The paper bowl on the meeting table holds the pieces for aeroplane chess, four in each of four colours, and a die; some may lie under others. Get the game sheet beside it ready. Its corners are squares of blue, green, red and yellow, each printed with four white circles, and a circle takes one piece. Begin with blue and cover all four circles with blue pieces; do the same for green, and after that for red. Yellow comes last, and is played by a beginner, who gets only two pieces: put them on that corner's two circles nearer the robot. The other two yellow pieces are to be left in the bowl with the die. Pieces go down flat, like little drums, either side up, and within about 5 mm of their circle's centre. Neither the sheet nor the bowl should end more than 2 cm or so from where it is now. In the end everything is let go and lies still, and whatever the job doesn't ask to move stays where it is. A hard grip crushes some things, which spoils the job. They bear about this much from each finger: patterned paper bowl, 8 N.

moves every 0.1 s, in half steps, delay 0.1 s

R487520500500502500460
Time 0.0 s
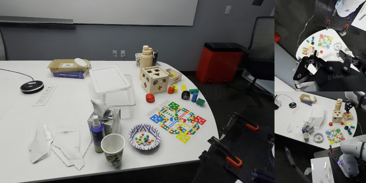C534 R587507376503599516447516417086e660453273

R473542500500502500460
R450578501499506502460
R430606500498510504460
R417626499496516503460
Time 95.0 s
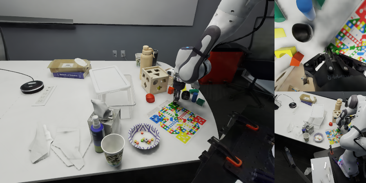C534 R565647436500600500481500402011e600488383

hold
hold
R501498498500500500520
R501498498500500500520
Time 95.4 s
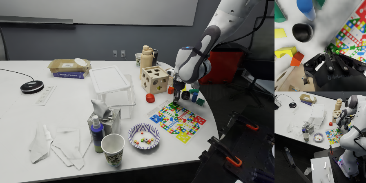C534 R565647436500600500481500402016e600488383

R501474498500500500519
R501450498500500500510
R494408490500498500500
R490372477498496499500
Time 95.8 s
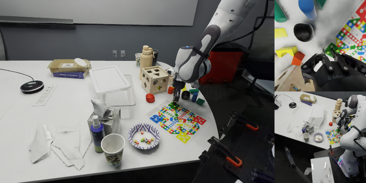C534 R564644437500600501481501402031e600485382

R467370433497488501500
R450384397496482500500
R436422363496474500500
R430456348496468498500
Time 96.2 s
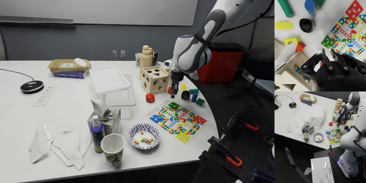C534 R554629427500600500491500400031e598474375

R425476346498466499500
R421486353499464502500
R422488360501464503500
R423486367501464503500
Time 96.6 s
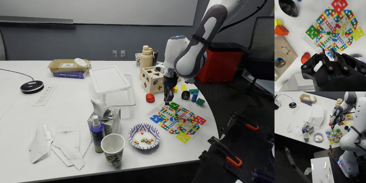C534 R540630406502600498510498400031e589470369

R424484370503464504500
R422484373503464504500
R422484373503464504500
R421484375503464504500
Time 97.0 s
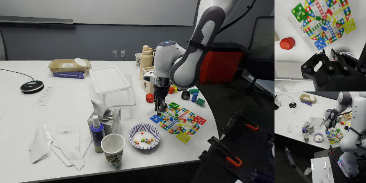C534 R528630389502600499526498404031e581470363

R421486375502466505500
R420488377502470505500
R427512385500476504500
R432536397500484504500
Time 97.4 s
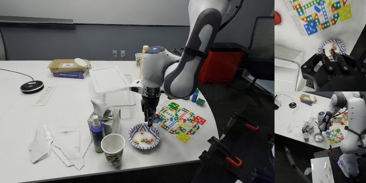C534 R516630370502600500542499409031e572471355

R454568433500490504500
R473594470500496504500
R487592495
R490582506499500506500
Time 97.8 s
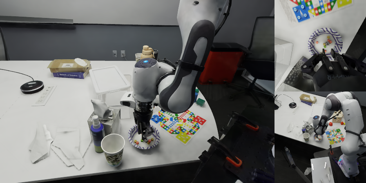C534 R511640360503600500545499411031e564476351

R489552508499500506500
R486526506499500506500
R483508502499500506500
R484498501499500506500
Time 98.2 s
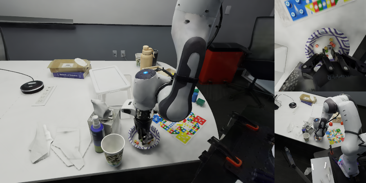C534 R511646362503600500545499411031e561482352

R488498498499500506500
R491498495
R494500495
R497500496
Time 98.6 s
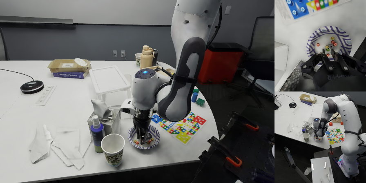C534 R510646362501600500545500411031e561483352

hold
hold
hold
hold
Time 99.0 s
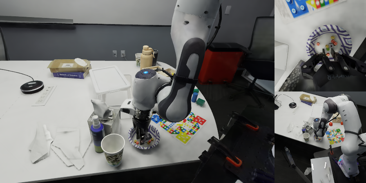C534 R510646362500600500545500411031e561483352

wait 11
R499498497500500500469
R499498497500500500469
R499498497500500500473
R501496498500500500483
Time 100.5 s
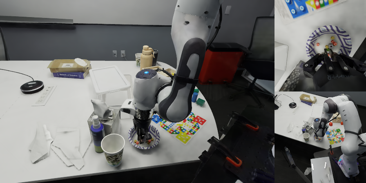C534 R510646362500600500545500411011e561483352

R500496500500500500489
R500496500500500500489
R500472500500500500489
R500446500
R517416520500498500490
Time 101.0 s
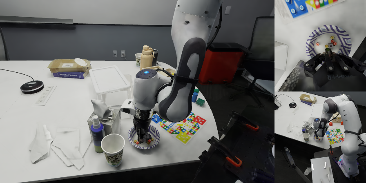C534 R509645361499600499545500411011e562481353

R538394540
R571414576500490496490
R597442598500486496490
R612474613497482496490
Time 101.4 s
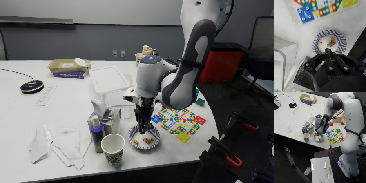C534 R514633370498600500546501411011e571473357

R615494612496480498490
R607504610493478501490
R599506608494476503490
R592508609494476503490
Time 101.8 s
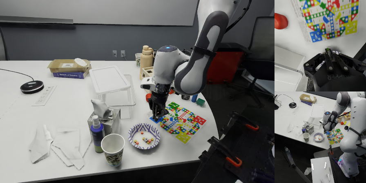C534 R531632388497600498554500416011e585471366

R592512609494476503490
R589516610494476503490
R585520614494476503490
R582524620494476503490
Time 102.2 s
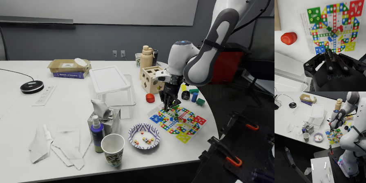C534 R547631404495600496562500421011e601472374

R578526622495476504490
R577534621495478504490
R576542619495480504490
R553564593494484503490
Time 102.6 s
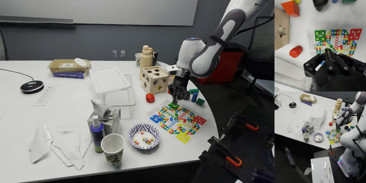C534 R562632422494600495569501428011e614476380

R532582569495490502490
R505584539495492502490
R490580519496494500490
R488560514496494500490
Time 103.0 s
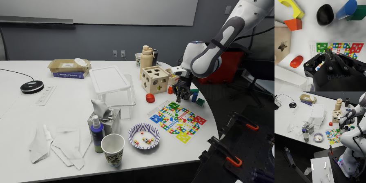C534 R567640428492599493571501430011e620483384

R493542514
R496528516
R499520515
R500518513
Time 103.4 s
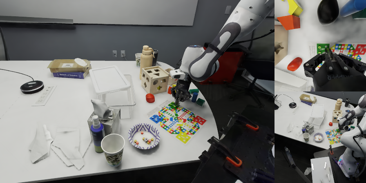C534 R566643429492599493572501430011e620488386

R501518512
R500518509
R499516506
R499510502
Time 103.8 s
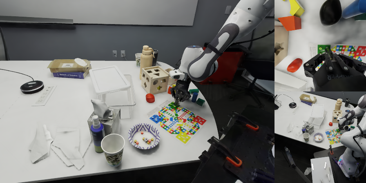C534 R566645430493599492573500432011e619489387

hold
hold
R503496499
R503494499
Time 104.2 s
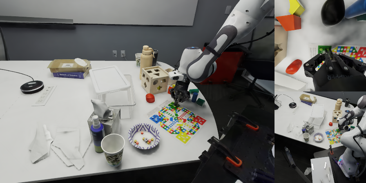C534 R566646430493599492573500432011e618490387

R501496498
R501496498
R501496498
R501496498
R501496498
